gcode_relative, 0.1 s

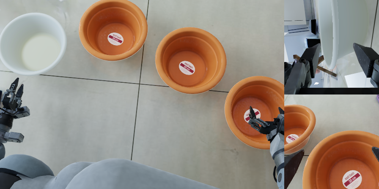R 430 -323 246, 80 24 -55, 27 -96 -2, 101. L 265 606 120, 96 15 -22, -22 -3 -98, 51. Camera 114 31 1196, 23 7 -97, 30 -95 0

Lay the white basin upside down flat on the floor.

T2 G91 G1 X10.2 Y2.0 Z-1.6 A0.0 B-0.3 C0.1 S32.3
